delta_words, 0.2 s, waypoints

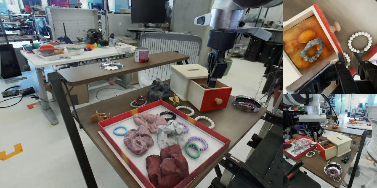R 242 207 504, 2 100 0, -18 0 -98, 22. Camera 336, 2 46 89, 100 -4 0

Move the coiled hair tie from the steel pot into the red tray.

R right 86 up 11 away 26 ccw 6 tipleft 1 open 1
